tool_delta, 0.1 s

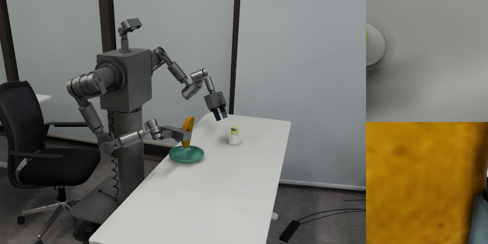R 12 725 1833, 49 23 84, -85 -6 52, 23. L 229 687 1964, 35 88 -33, -55 -10 -83, 74. Camera 877, 0 34 94, 100 0 0

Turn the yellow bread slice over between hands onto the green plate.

R509496501503507554498 L505458504501511509492
